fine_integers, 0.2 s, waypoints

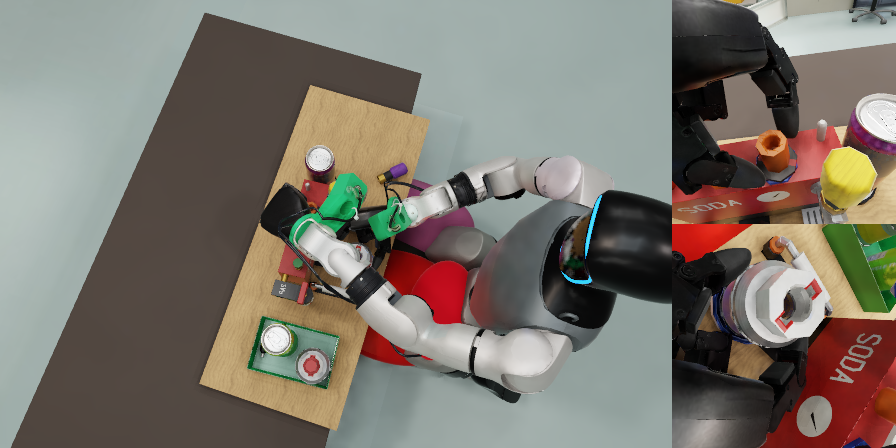R 297 43 74, -10 86 -49, 99 12 1, 63, tips -1 48 136, -4 122 128, -42 41 60. L 407 -3 158, -14 -23 -96, -83 56 -1, 36, tips 3 -63 131, 0 -107 126, -42 -41 59. Camera 259 236 1110, 9 -24 -97, -93 -36 0
29679,4271,7442,-14635,-16595,-8581,6303,-135,4750,13554,-400,12156,12848,-4219,4126,5981,40737,-337,15846,13625,-25583,1967,3562,303,-6255,13097,-45,-10704,12633,-4238,-4071,5913

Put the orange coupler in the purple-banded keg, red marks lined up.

29670,4255,7451,-14612,-16599,-8598,1917,-129,4770,13553,-401,12158,12848,-4220,4128,5972,40733,-334,15839,13626,-25573,1971,0,434,-6782,12974,58,-10343,12536,-4238,-4071,5911
